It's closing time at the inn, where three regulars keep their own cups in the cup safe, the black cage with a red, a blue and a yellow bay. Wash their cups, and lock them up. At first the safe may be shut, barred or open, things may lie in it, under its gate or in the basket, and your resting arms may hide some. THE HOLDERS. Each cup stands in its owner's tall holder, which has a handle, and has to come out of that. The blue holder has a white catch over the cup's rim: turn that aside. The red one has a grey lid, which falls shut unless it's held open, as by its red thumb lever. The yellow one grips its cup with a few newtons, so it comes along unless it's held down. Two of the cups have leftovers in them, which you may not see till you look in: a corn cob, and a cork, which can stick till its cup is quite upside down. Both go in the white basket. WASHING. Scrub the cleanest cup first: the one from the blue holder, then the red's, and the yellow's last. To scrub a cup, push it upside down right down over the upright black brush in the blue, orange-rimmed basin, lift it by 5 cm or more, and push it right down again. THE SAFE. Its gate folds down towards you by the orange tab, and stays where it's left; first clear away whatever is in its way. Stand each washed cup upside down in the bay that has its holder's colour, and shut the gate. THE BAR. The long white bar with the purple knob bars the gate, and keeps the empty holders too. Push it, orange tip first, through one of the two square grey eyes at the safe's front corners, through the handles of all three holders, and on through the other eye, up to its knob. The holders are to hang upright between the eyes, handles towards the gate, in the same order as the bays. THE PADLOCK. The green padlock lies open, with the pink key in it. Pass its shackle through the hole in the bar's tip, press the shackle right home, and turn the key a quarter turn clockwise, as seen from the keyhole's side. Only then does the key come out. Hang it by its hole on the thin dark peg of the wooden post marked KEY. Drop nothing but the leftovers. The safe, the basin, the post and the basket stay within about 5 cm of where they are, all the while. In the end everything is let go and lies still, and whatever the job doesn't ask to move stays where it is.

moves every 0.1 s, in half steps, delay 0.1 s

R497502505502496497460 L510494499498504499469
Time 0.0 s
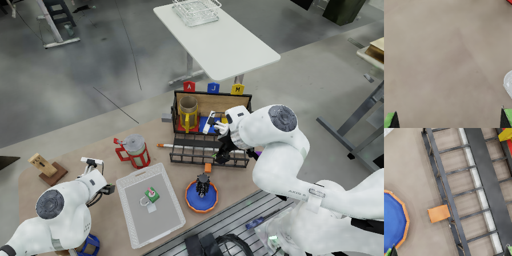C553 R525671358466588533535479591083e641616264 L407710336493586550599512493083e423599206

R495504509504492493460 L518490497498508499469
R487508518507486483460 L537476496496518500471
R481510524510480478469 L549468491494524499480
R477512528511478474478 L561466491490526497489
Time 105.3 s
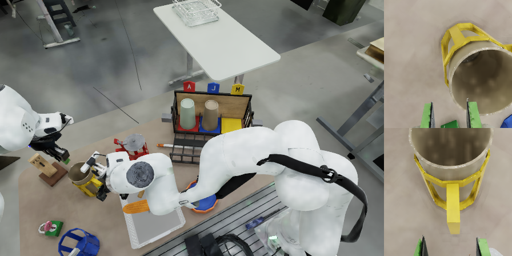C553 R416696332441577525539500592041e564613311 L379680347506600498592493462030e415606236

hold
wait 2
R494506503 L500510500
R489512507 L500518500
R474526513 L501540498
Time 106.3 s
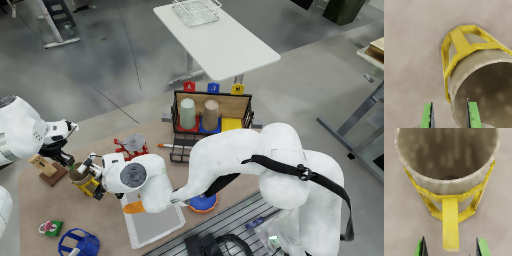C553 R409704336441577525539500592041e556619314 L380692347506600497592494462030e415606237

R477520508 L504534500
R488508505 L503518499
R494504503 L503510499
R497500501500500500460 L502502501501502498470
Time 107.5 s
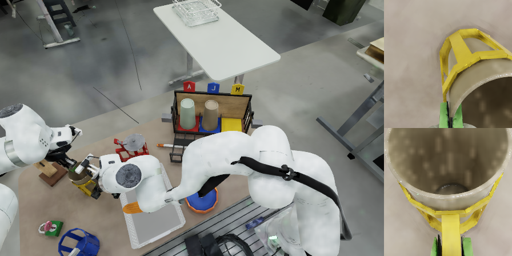C553 R405708337441577525539500592015e552623315 L380697347506600498592493461004e415606238

L501424498
L502438497
L500444496
L499442497
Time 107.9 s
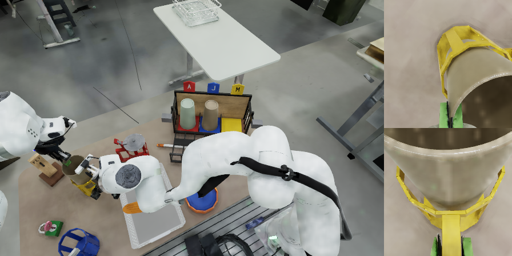C553 R405708337441577525539500592016e551623315 L380684347507600498592493461004e415605236

L499434497
L500442496
L499460497
L498464499
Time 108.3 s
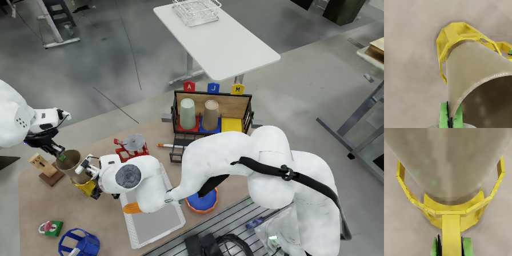C553 R405708337441577525539500592016e551623315 L380673347507600498592493461004e415605236

L498470499
L498476499
L499482497
L499484497
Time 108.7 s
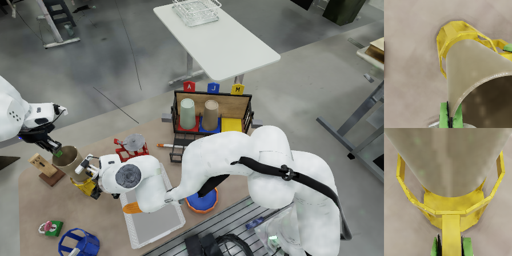C553 R405708337441577525539500592016e551623315 L380668347507600498592493461004e415605236

L499486497
L499484497
L499484497
L500484500
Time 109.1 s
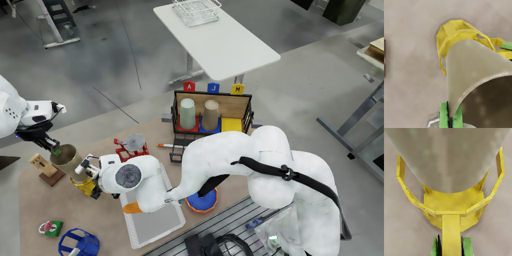C553 R405708337441577525539500592016e551623315 L380664347507600498592493461004e415606236

L500492500
hold
hold
L499498497
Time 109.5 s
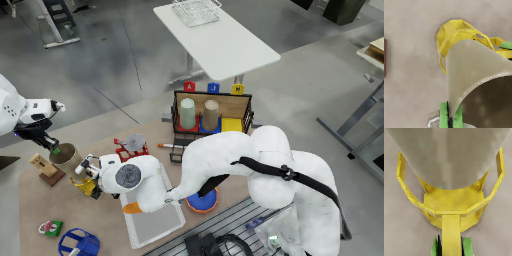C553 R405708337441577525539500592016e551623315 L380663347507600498592493461004e414606237

L499498497
L499498497
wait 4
R502500501500500500525 L500484496
R502500501500500500525 L500470493
R500500500500500500525 L494450478506500497496
R500502500501500498517 L490444466511500493496
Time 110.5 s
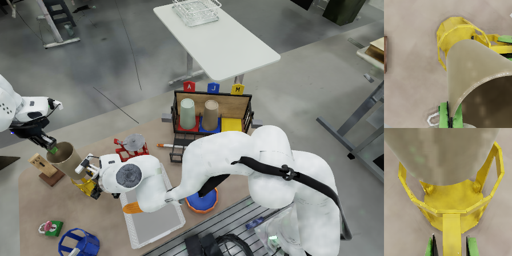C553 R405708337441576525539500592032e552623315 L380658346507600499592493461004e415605234

R500502500501500498508 L491454464512502491496
R506492497 L490462462512502491496
R510484494 L491466460515500490496
R518478492 L485456450518500489496
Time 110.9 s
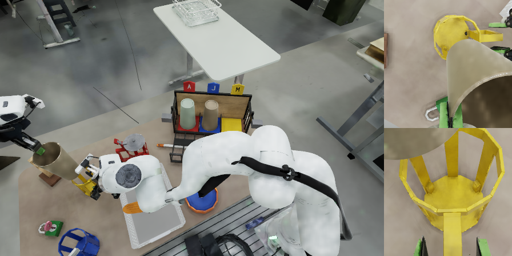C553 R406706337441577526539499592041e553622315 L377648337513599509591492460004e415602225

R514488496 L491472464511502493496
R525462493497500501500 L491466460515502490496
R537434492495498501500 L485450447522502485496
R542416492492498502500 L478440430525502485496
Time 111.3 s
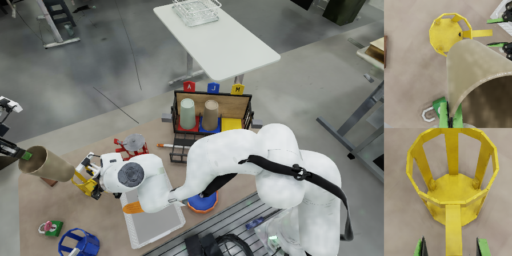C553 R410698335440576524539502592041e558618314 L374638327520596521590490458004e416600213

R534430497490498501500 L490458441519502488496
R519442499489498503500 L500478472513504489496
R511466502 L498486487508502493496
R514458499495498501500 L505496484508504493496
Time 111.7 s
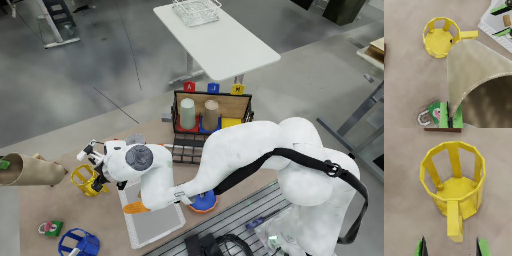C553 R415685335438576519538508592041e567611313 L372631318527592530589489456004e418600202

R515450497492498502500 L519510495510508494496
R522428506491498504500 L521514496514508492496
R518456501495500501500 L510506494510504494496
R512462495493498500500 L516514500507504495496
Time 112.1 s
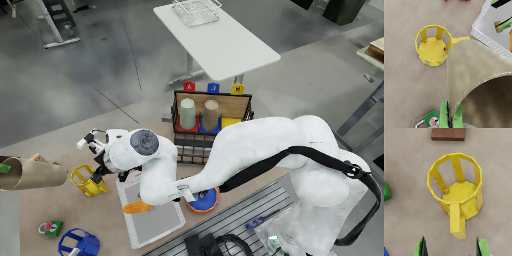C553 R418673336436576515538513592041e573608312 L375632316532588534586488451004e419600197

R512452503490498501500 L526526511507508495496
R519426507489498503500 L535534511511510493496
R515454497495498501500 L519518504507506495496
R512464495494498503500 L519516504507506495496
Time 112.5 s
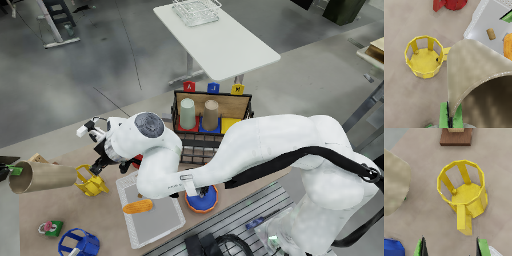C553 R421661335435575510536520591041e578605309 L381638317537585537583488446004e419600193

R512454503491498504500 L525520508510510494496
R519426507491498504500 L533532510511510493496
R515452497493498500500 L518520506507506495496
R511462497492498502500 L519516504507506495496
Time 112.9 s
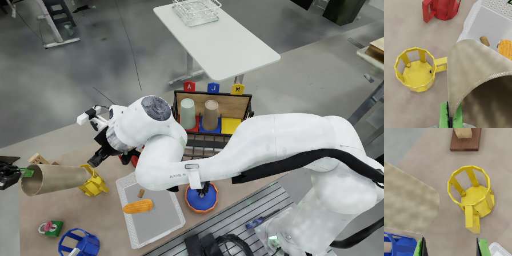C553 R424651336433574505535526590041e582604307 L385642318542582539579488440004e420601191

R513452505489498503500 L526522506510508494496
R520430505488498505500 L534534508511510493496
R534440501483496506500 L538538510514512492496
R540458503476496509500 L544540512515514490496
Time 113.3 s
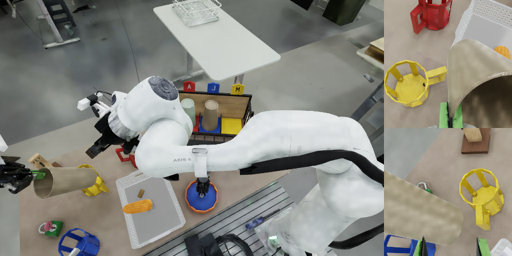C553 R427640336430572498534535588041e585603305 L391647319547578541575489434004e420601188

R552480510470496512500 L549546512518514489496
R559492506467496513500 L548546509518516489496
R561502506466494515500 L546540508516514488496
R560500507468494516500 L547536511515512490496
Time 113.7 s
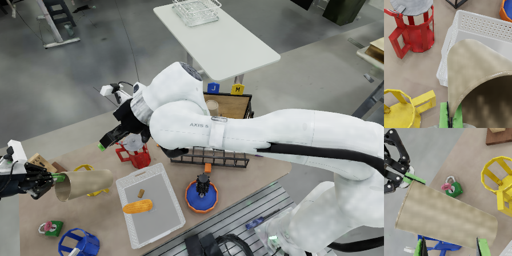C553 R437636338425563481528556578041e593601300 L402657320557570543566492425004e419602186

R559496506468494516500 L551516511515508490496
R559500506466496515500 L555500509514504487496
R559498506466496515500 L555478504515498486496
R560498507468496516500 L557470505515494486496
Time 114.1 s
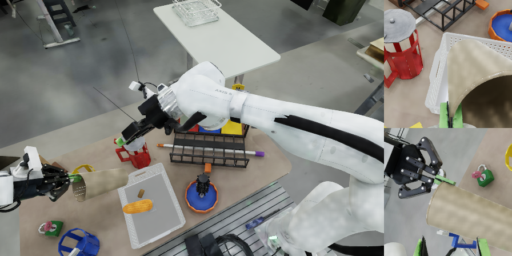C553 R451635340419545463518579559041e601600296 L414658322565560547561495421004e417603182

R560498505468494516500 L560468505514494487496
R560498505466494515500 L560470505513494486496
R559498509466496515500 L559470506513494486496
R559496509466496515500 L559468506513494486496
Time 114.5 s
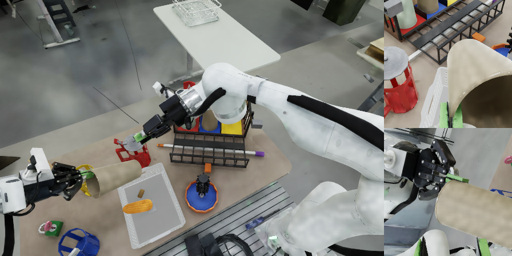C553 R461635341417528453508591540041e605600295 L425652323568550553563497422004e418605175

R560500505469496514500 L557466505513496486496
R557504505469496514500 L557468505514496485496
R554516506469496514540 L557468505515494486496
R554526506470496515540 L558470504514494487496
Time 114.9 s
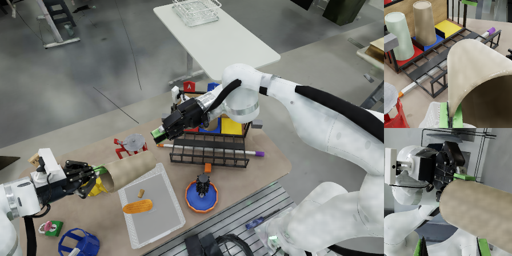C553 R475636343416505446497599514043e608600295 L439644324571537560565498424004e417608169

R549536508472496512540 L554470503512494488496
R540534507477496512531 L543474506509496489496e480508491
R528524504483498509523 L529484505507496492496e480504495
R523518504487498506514 L517490503506498494496
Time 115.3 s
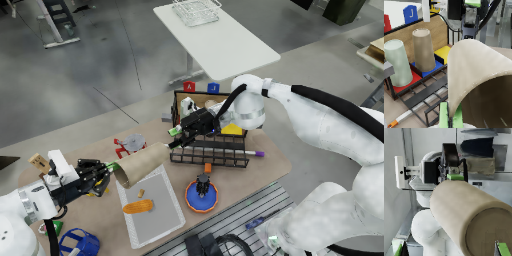C553 R483643345418488445489599496078e608600298 L449639324572528564567498426004e415610166

R522514501488498505506 L509494501503498495496
R521514503490498506500 L506494501
R517516503493500505500 L506494501502498497496
R512510503494500503500 L505494503
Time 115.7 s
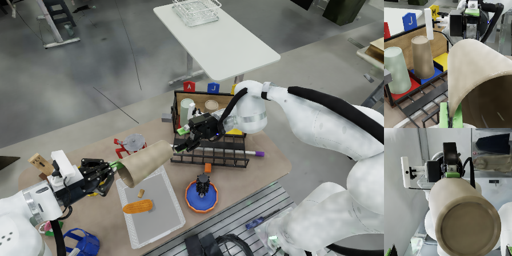C553 R487646345418482445486598489084e607600301 L451638324572526565567498426004e414610166

R509506501494500503500 L503498502
R508506502494498503500
R510510503494498503500
R511510504494498503500
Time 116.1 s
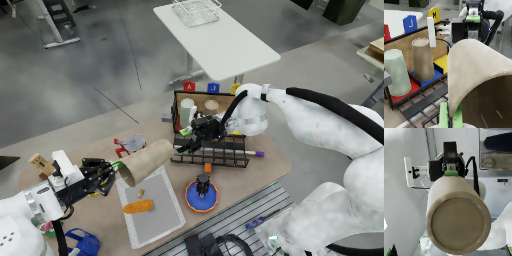C553 R488647345419479445485598485084e606600302 L451638325572525565568498426004e413611166

R511506502
R504502500
hold
hold
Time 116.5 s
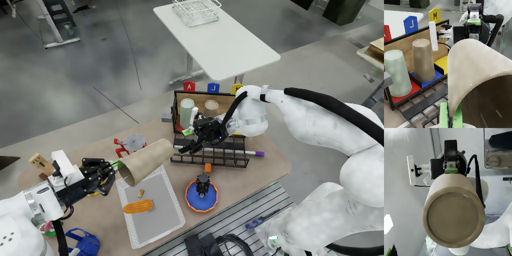C553 R490648346420477445484597482084e605600303 L451638325572525565568498427004e413611166

hold
R491498495
R484496491
R465492480499500502500
R454492476496502502500
R465496484
R472496488
